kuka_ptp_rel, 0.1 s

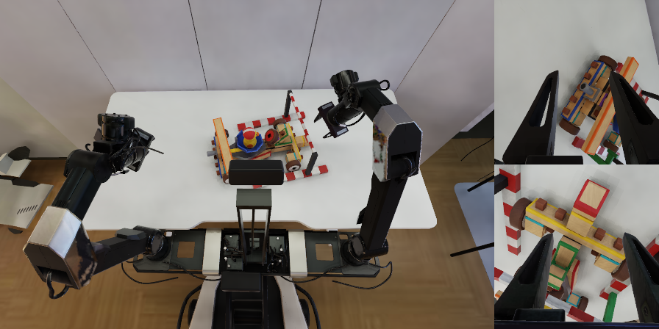R joints 12 114 -97 57 13 72, 364 -217 123, 24 26 -94, -81 -48 -34, 57. L joints -9 68 -66 46 5 -69, 230 307 214, 67 -4 -75, 65 -47 60, 41. Camera -173 1 859, 47 3 -88, 3 -100 -2

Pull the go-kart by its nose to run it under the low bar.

R: PTP_REL {A1 1.90, A2 1.59, A3 0.85, A4 -1.14, A5 -2.33, A6 8.63}
R: GRIP(56.5)
L: PTP_REL {A1 0.02, A2 -0.09, A3 0.10, A4 -0.10, A5 -0.03, A6 0.00}
L: GRIP(41.4)
